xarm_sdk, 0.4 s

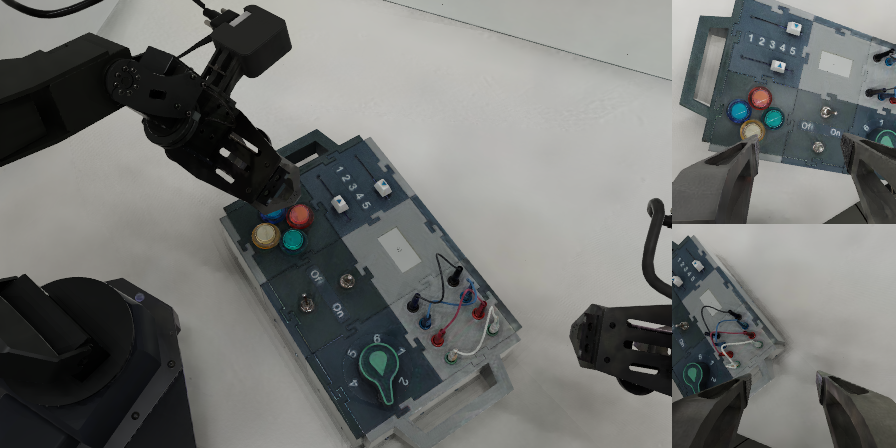R 229 -140 224, 28 32 -91, 37 -91 -20, 57. L 212 203 242, 33 -30 -90, -27 -94 21, 57. Camera -16 0 752, 38 21 -90, 48 -88 0
right.set_servo_cartesian([228.8, -140.5, 224.4, -167.4, -21.9, 17.5])
right.set_gripper_position(693)
left.set_servo_cartesian([211.8, 202.9, 241.5, 166.6, -22.7, -10.6])
left.set_gripper_position(695)

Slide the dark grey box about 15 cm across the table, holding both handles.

right.set_servo_cartesian([198.8, -116.3, 220.5, -170.3, -18.2, 4.6])
right.set_gripper_position(355)
left.set_servo_cartesian([253.7, 226.4, 237.8, 172.4, -17.1, -18.2])
left.set_gripper_position(351)
